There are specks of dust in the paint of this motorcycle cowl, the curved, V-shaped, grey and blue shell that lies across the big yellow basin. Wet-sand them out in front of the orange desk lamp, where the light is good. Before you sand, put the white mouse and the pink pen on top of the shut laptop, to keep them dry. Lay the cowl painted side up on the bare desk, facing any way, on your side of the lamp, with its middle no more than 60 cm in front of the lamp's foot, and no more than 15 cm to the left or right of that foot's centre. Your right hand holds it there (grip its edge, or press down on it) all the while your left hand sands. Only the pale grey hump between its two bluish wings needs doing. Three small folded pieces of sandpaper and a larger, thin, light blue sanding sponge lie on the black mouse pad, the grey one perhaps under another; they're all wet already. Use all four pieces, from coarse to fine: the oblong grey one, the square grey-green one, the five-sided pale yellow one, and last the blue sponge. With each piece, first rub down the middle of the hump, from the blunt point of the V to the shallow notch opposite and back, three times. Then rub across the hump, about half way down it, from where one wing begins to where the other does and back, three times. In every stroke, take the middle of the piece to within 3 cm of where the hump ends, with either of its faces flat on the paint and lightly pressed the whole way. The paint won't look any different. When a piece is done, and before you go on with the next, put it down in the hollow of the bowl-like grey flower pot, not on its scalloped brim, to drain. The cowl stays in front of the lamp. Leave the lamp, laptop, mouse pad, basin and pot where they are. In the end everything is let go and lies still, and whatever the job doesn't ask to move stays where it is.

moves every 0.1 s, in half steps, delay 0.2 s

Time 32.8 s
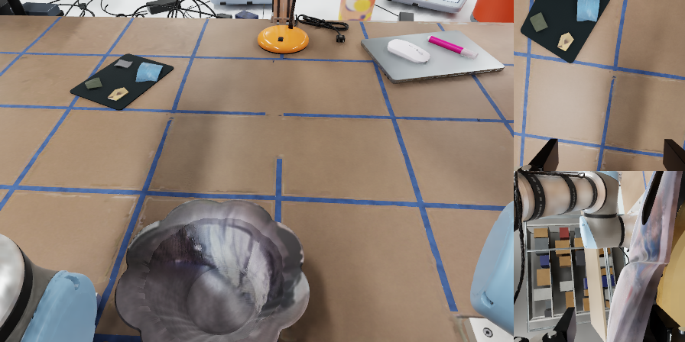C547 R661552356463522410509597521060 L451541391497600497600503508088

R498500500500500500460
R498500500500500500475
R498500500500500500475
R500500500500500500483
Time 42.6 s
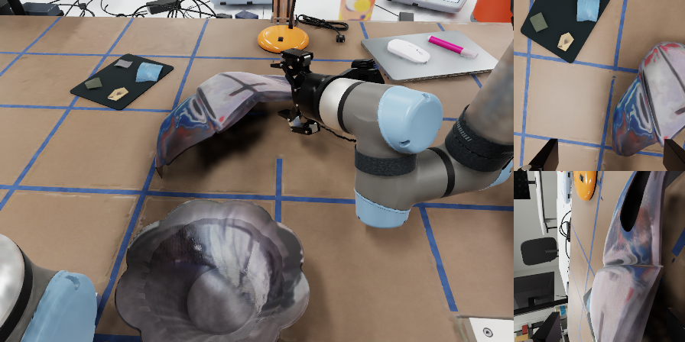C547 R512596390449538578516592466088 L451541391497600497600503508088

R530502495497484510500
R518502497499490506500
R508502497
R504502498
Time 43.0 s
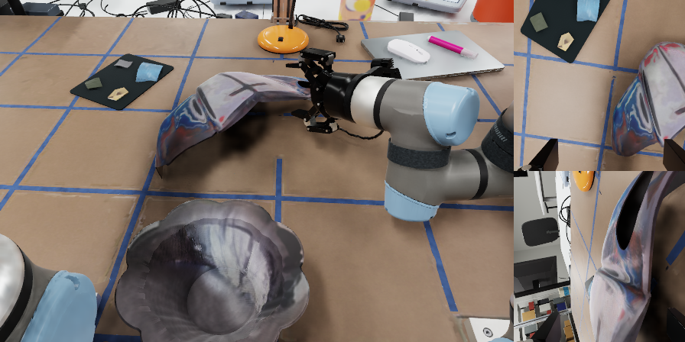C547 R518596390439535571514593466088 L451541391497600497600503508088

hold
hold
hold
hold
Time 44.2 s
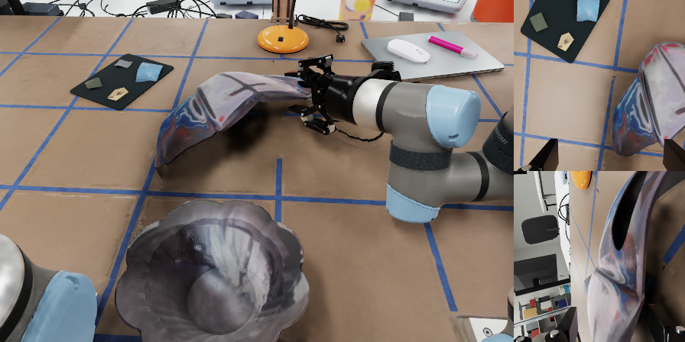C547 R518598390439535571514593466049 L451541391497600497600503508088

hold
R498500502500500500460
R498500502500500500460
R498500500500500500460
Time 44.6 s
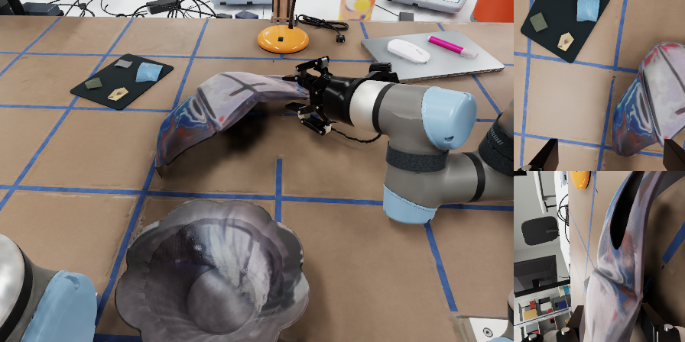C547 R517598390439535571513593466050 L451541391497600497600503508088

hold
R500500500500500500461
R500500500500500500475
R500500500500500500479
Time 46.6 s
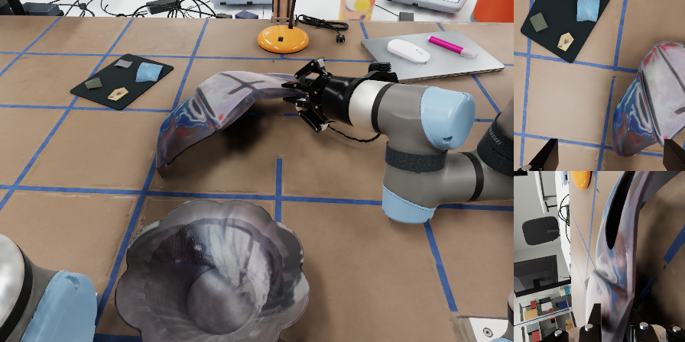C547 R517598390439535571513593466021 L451541391497600497600503508088

R500508498
R500506498
R500506498
R500504498
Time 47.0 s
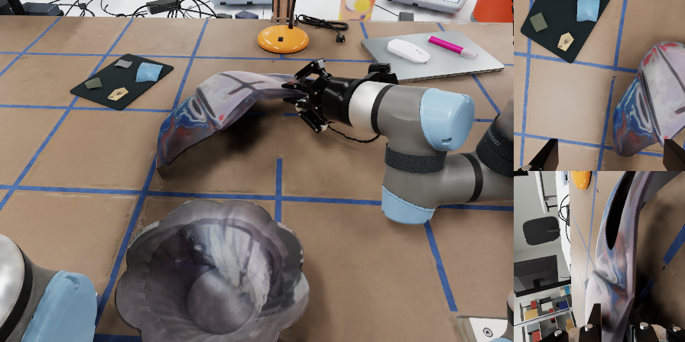C547 R517598390439535571513593466021 L451541391497600497600503508088

R500504498
R500504498
R500504498
R500506498
R500506498
R500506498
R500506498
R500506498
R500506498
R500504498
R500504498
R500504498
R500504498
R500506498
R500506498
R500506498
R500506498
R500506498
R500504498
R500504498
R500504498
R500504498
R500504498
R500506498
R500506498
R500506498
R500506498
R500506500
R500506500
R500504498
R500504498
R500504498
R500504498
R500504498
R500506498
R500506498
R500506498
R500506498
R500506498
R500506498
R500504498
R500504498
R500504498
R500504498 L487520517510504499466
R500504498 L475540536518506497466
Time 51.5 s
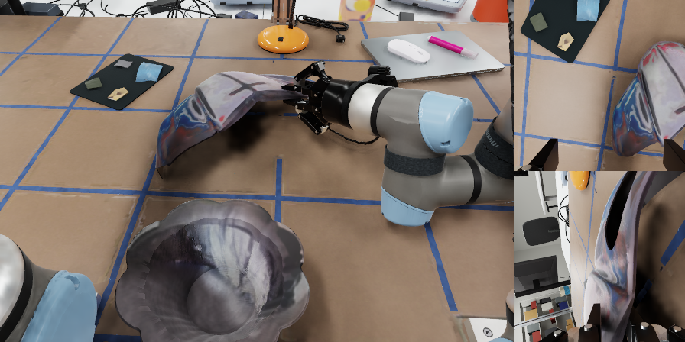C547 R517599390439534571513593466022 L451541391497600497600503508088

R500504498 L452574568536514495466
R500504498 L434602594549518492490
R500506498 L417626615561522491478
R500504498 L406640626569526490493
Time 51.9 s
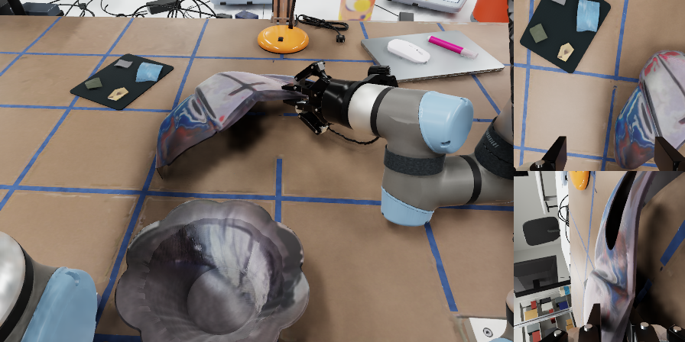C547 R517599390439534571513593466022 L449546395499600504600501505069

R500504498 L401648633573526490500
R500504498 L397650635576528492500
R500504498 L397654635576528492500
R500504498 L397654635576528492500
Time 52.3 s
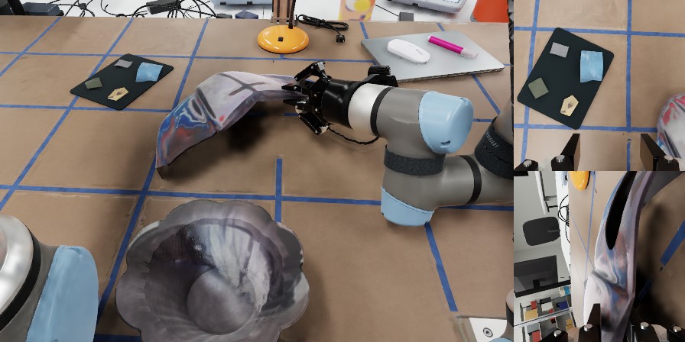C547 R517599390439534571513593466022 L438562411505595531600496495054

R500504498 L397654635578528491500
R500504498 L397652633578528491500
R500506498 L408648618570526492500
R500504498 L418644601562524493500
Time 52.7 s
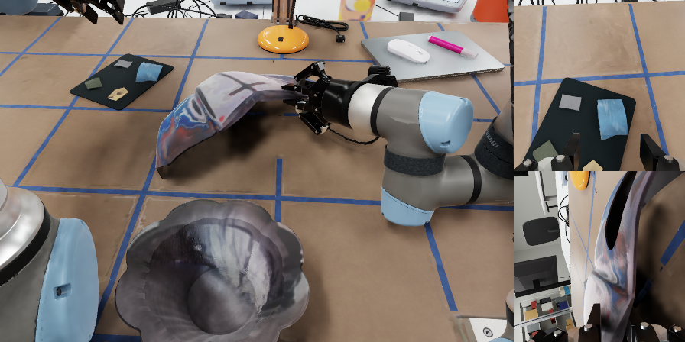C547 R517599390439534571513593466022 L426581429514580558598496482054

R500504498 L442630569544518494500
R500504498 L461616543530512497500
R500504498 L478582524518506498500
R500504498 L489552513508502499500
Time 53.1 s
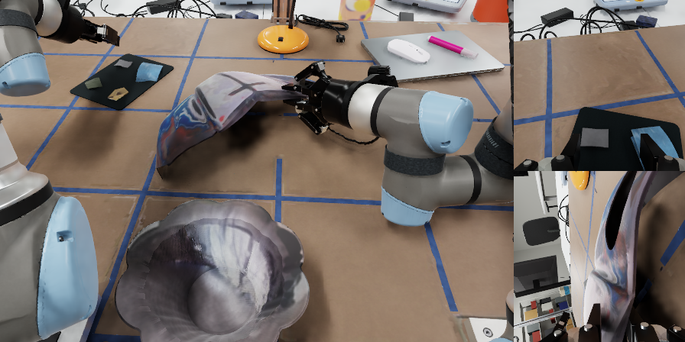C547 R517599390439534571513593466022 L416598442523562575596499472054

R500504498 L495528506
R500504498 L496514502
R500506498 L496506502
R500504498 L498504500
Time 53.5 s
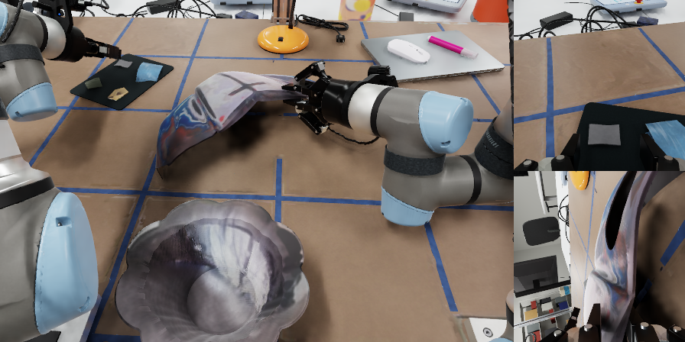C547 R517599390439534571513593466022 L414606444525558578595500470054

R500504498
R500504498
R500504498
R500504498
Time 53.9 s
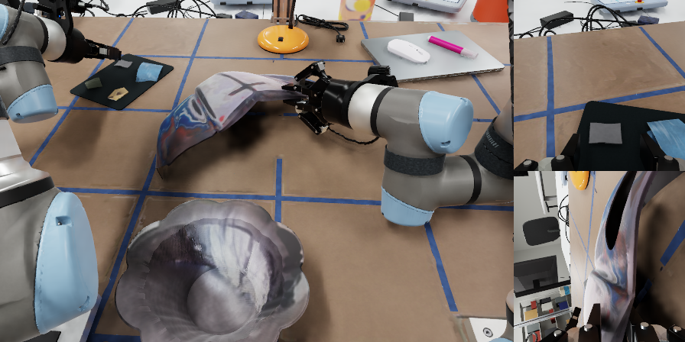C547 R517599390439534571513593466022 L414606444525558578595500470054

R500504498
R500504498 L503508516
R500504498 L509520531500502500500
R500506498 L512530547
R500504498 L517538557500504500500
R500504498 L517542555
R500504498 L516544549
R500504498 L513540537
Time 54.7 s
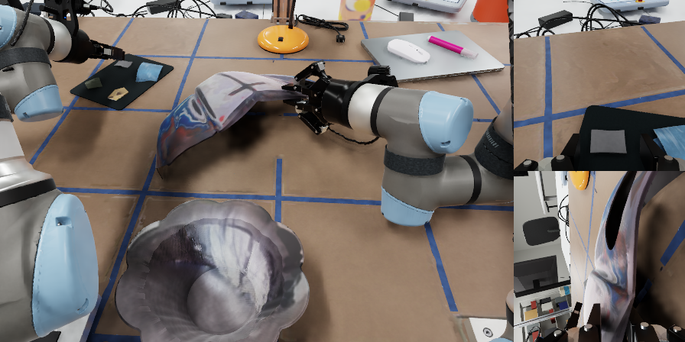C547 R517599390439534571513593466022 L415609449525557578595500469054

R500504498 L510534525
R500506498 L507526517
R500504498 L505522512
R500504498 L505514508
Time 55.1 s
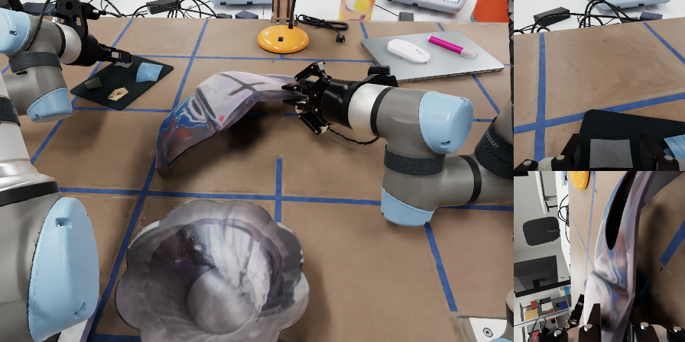C547 R517599390439534571513593466022 L416614454526557578595500469054

R500504498 L504510504
R500504498 L504506502
R500504498 L502504500
R500504498
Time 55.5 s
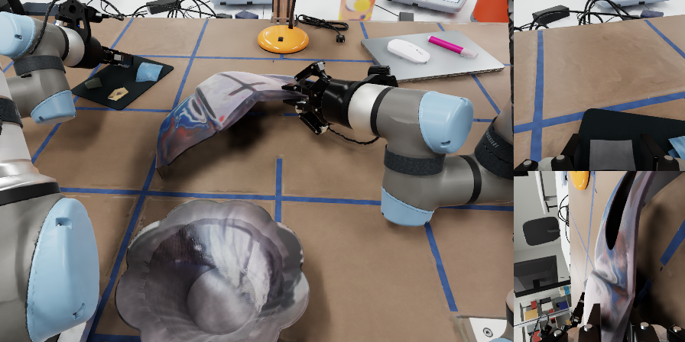C547 R517599390439534571513593466022 L416616455526557578595500469054

R500504498
R500504498
R500504498
R500504498
R500506498 L502502500
R500504498
R500504498
R500504498 L500502500
R500504498 L500502500
R500504498 L500504500
R500504498
R500504498
R500506498 L500502502
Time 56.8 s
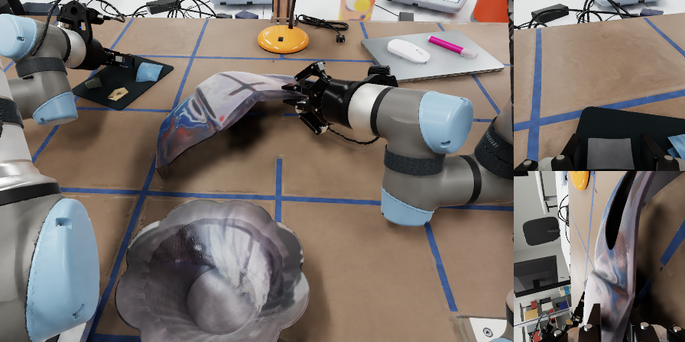C547 R517599390439534571513593466022 L417617455526558578595500469054

R500504498 L500502502
R500504498 L500504500
R500504498
R500504498 L500504500
R500504498 L500504500
R500504498 L500504500
R500504498 L500506500
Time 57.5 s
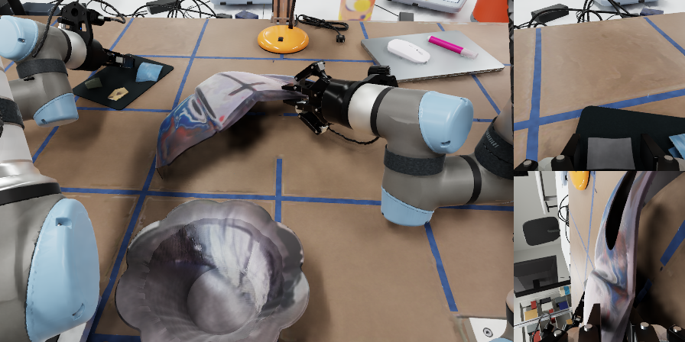C547 R517599390439534571513593466022 L417617455526557578595500468054

R500504498 L500500500
R500504498
R500504498
R500506498
R500504498 L500498498
R500504498 L500494496
R500504498 L500494496
R500504498 L500494496
R500504498 L498496498
R500506498 L498496498
R500504498
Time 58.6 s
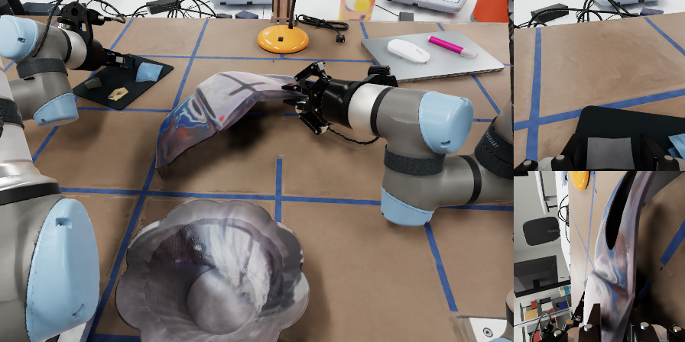C547 R517599390439534571513593466022 L417617455526558578595500468054

R500504498
R500504498
R500504498
R500504498
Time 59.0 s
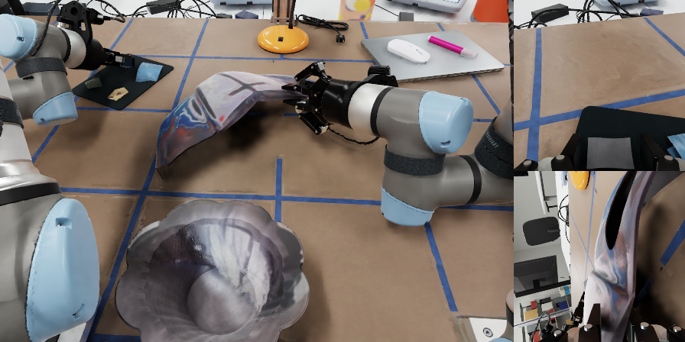C547 R517599390439534571513593466022 L417617455526558578595500469054

R500504498
R500504498
R500504498
R500504498
R500504498
R500504498
R500506498
R500504498
R500504498
R500504498
R500504498
R500504498 L500500500
R500504498
R500504498
R500504498
R500504498
R500504498
R500504498
R500504498
R500504498
R500504498 L500498500
R500506498
R500504498
R500504498
R500504498
R500504498
R500504498
R500504498
R500504498
R500504498
R500506498 L500500500500500500460
R500504498 L500500500500500500460
R500504498 L500500500500500500460
R500504498
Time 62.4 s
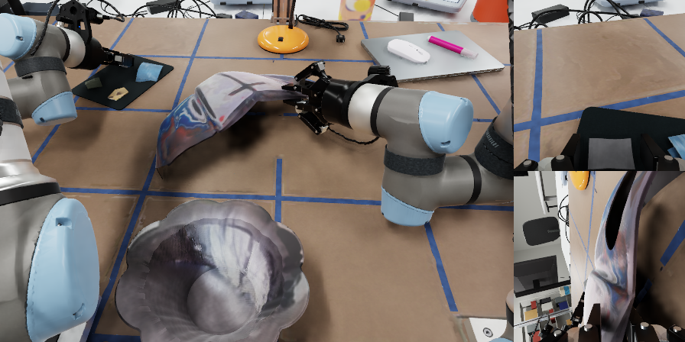C547 R517599390439534571513593466022 L416617455526558578595500469054

R500504498 L500500500500500500460
R500504498 L500500500500500500462
R500504498 L500500500500500500462
R500504498 L500500500500500500462
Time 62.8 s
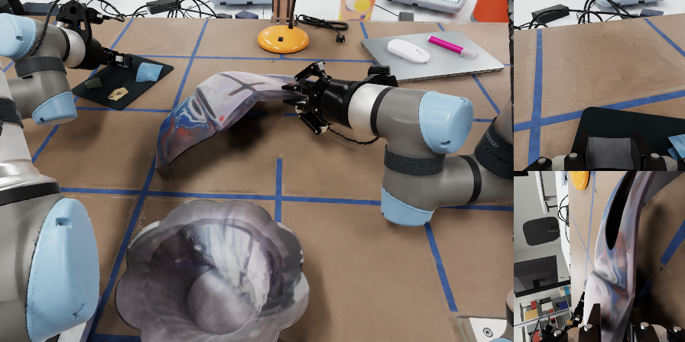C547 R517599390439534571513593466022 L416617455526558578595500469039

R500504498
R500504498
R500504498
R500504498
R500504498
R500506498
R500504498
R500504498
R500504498
R500504498
R500504498
R500504498
R500504498 L504478498
R500504498 L508454497
R500504498 L533444483493506493490
R500504498 L558440473487510487490
R500504498 L600446451476516476490
R500504498 L635452432467522469490
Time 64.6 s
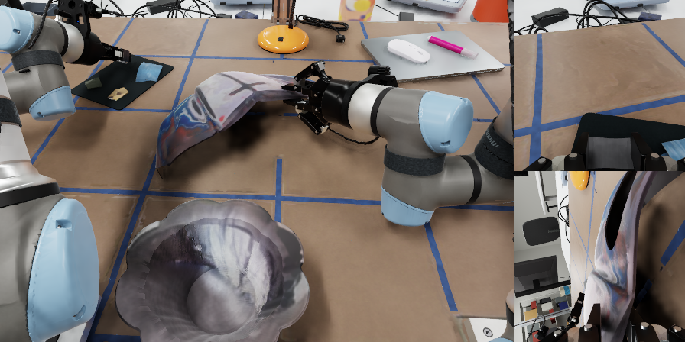C547 R517599390439534571513593466022 L418613454527558577595499468039

R500504498 L664458418461526463490
R500504498 L681460409456530459490
R500504498 L691462404454532456490
R500504498 L694462401452532454490
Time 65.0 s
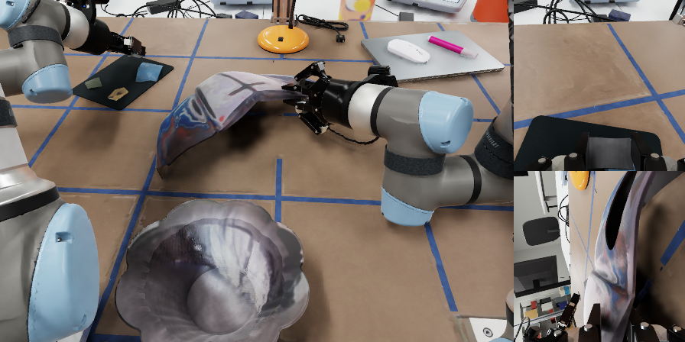C547 R517599390439534571513593466022 L432607447540563567591484461039

R500504498 L694462399452532454490
R500504498 L692462402454530456490
R500504498 L673468409459528461490
R500504498 L656474417463524465490
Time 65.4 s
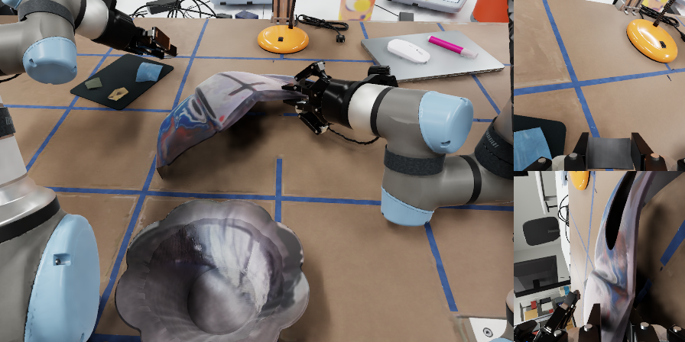C547 R517599390439534571513593466022 L455603436560565547580459456039

R500504498 L619492432474518474490
R500504498 L587506442482512481490
R500504498 L557516459489508489490
R500504498 L535522467494504495490
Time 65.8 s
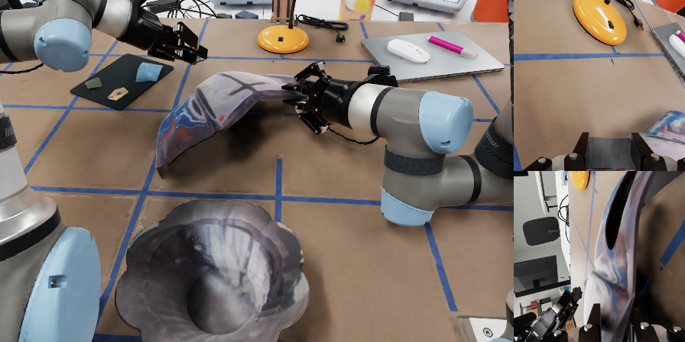C547 R517599390439534571513593466022 L474600425573561531568441456039

R500504498 L520520478
R500504498 L511514487
R500504498 L507508493
R500504498 L504506496
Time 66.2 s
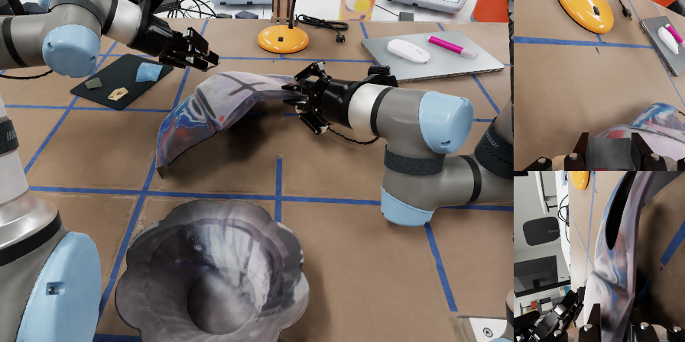C547 R517599390439534571513593466022 L480601421575560527565438456039

R500504498 L502504498
R500506498
R500504498
R500504498
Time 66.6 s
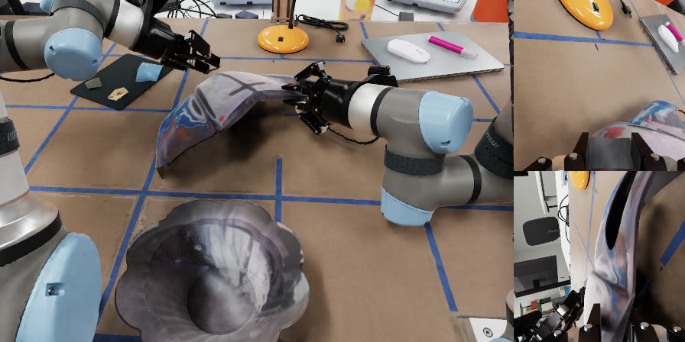C547 R517599390439534571513593466022 L480602420576560527565438456039

R500504498
R500504498
R500504498
R500504498 L500500500
R500504498
R500504498 L500502500
R500504498
R500504498 L502502500
R500504498 L502504498
R500504498 L502504498
R500504498 L502506496
R500504498 L504506496
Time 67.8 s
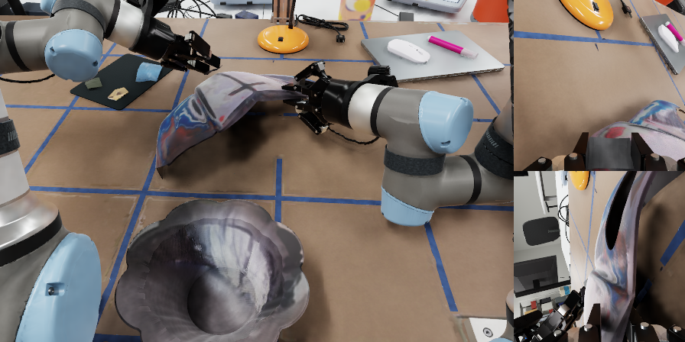C547 R517599390439534571513593466022 L480603421576560527565438456039

R500504498 L504504496
R500504498 L502504498
R500504498 L502504498
R500504498 L502504498
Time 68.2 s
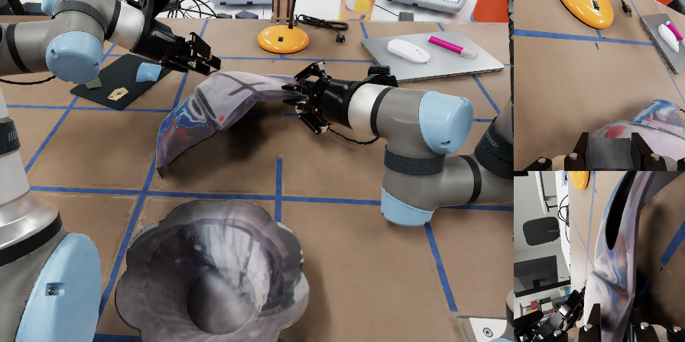C547 R517599390439534571513593466022 L481603420576560527565438456039

R500504498 L502504498
R500504498 L502504498
R500504498 L502504498
R500504498 L502504496
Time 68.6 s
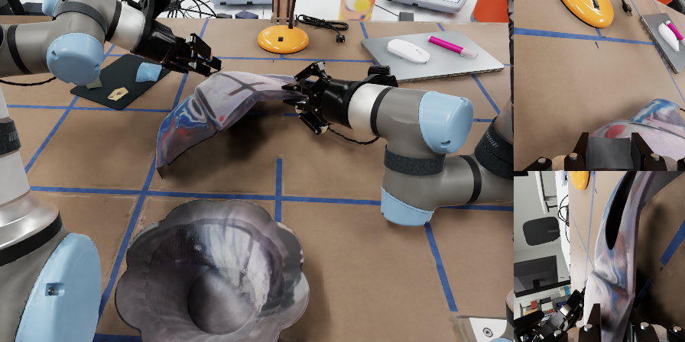C547 R517599390439534571513593466022 L481604420576560527565437456039

R500504498 L502504496
R500504498 L500500500
R500504498
R500504498 L500500502
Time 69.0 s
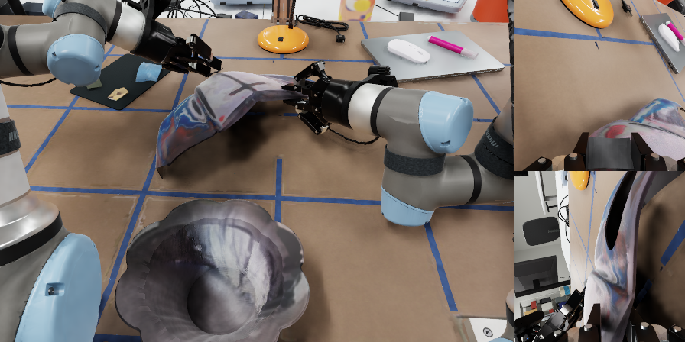C547 R517599390439534571513593466022 L481604420576560527565438456039

R500504498 L500498504
R500504498 L498496502
R500504498 L498494502
R500504498 L498494502
R500504498 L500492500504500502490
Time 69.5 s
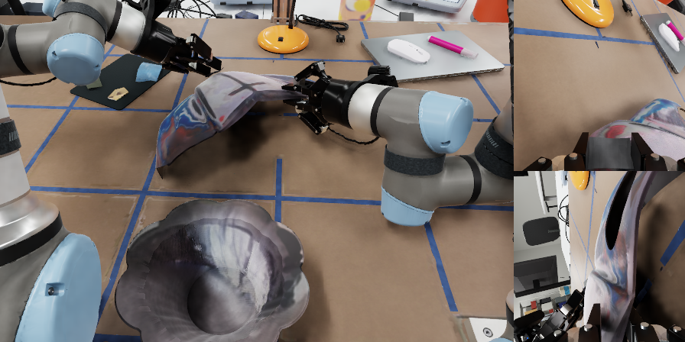C547 R517599390439534571513593466022 L481604420576560527565437456039

R500504498 L502490498506500503490
R500504498 L505486494510500505490
R500504498 L509484487513500507490
R500504498 L512482481515500509490
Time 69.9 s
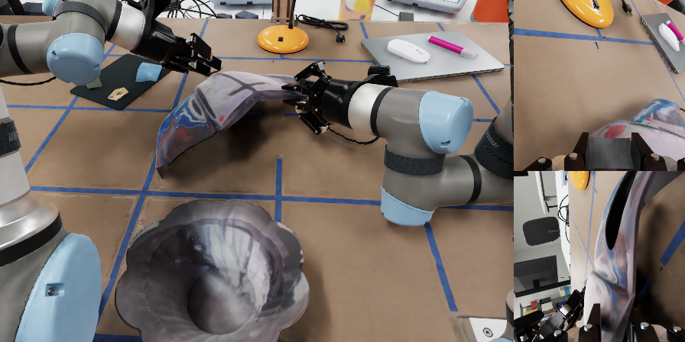C547 R517599390439534571513593466022 L481603420575560527565438456039

R500504498 L514482479517500511490
R500504498 L512484481513500509490
R500504498 L512486481515500511490
R500504498 L512486481515500511490
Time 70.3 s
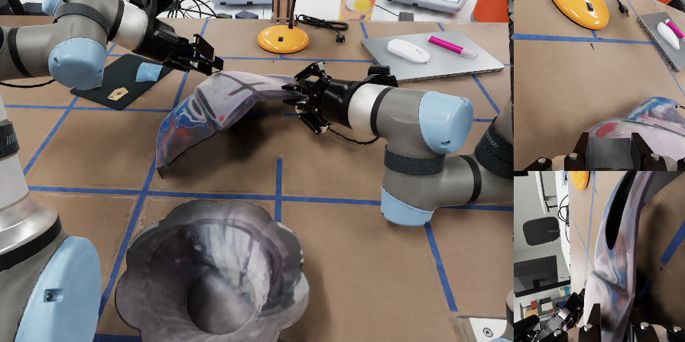C547 R517599390439534571513593466022 L482602418573561530567443453039

R500504498 L514488479517500511490
R500504498 L516488475517500513490
R500504498 L518488474517502513490
R500504498 L520486472517502513490
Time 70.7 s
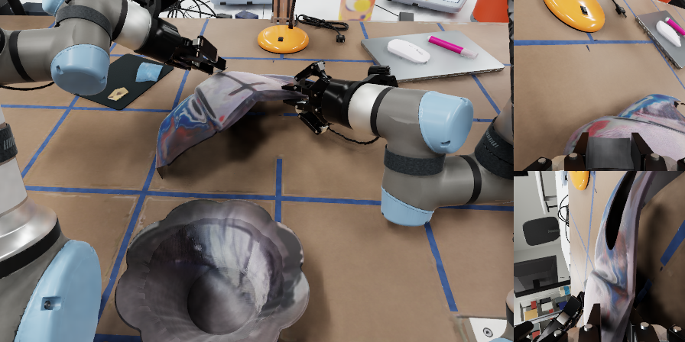C547 R517599390439534571513593466022 L484600416571562535569449449039

R500504498 L516490477513502509490
R500504498 L516490477513502509490
R500504498 L518488474515502509490
R500504498 L516490477513500509490
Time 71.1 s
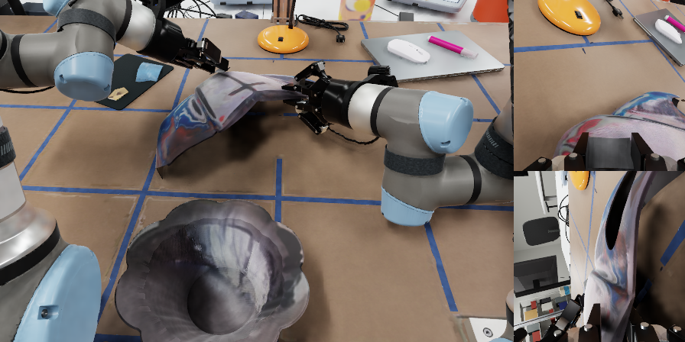C547 R517599390439534571513593466022 L485599414568563539572456446039

R500504498 L520488470515500511490
R500504498 L522488470513500509490
R500504498 L520488472513500509490
R500504498 L523486466515500511490
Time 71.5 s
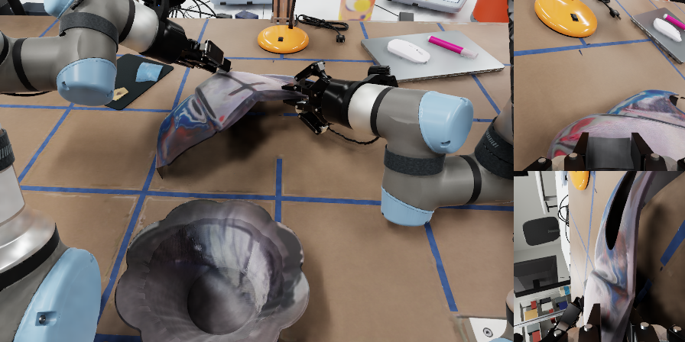C547 R517599390439534571513593466022 L486598412566563541572460444039

R500504498 L523486466515500511490
R500504498 L521490468513502509490
R500504498 L520490470511502507490
R500504498 L520492470509502507490
